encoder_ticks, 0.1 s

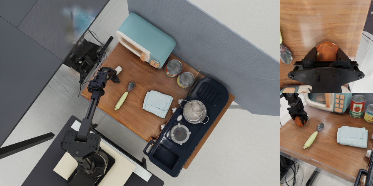R joints 29 27 8 -4 45 30, 343 177 25, 18 1 -98, -1 100 1, 41. Camera 316 -1 920, 4 4 -100, 60 -80 0
2376,2360,2137,2001,2558,2386,41

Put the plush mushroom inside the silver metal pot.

2366,2338,2130,2008,2604,2376,7
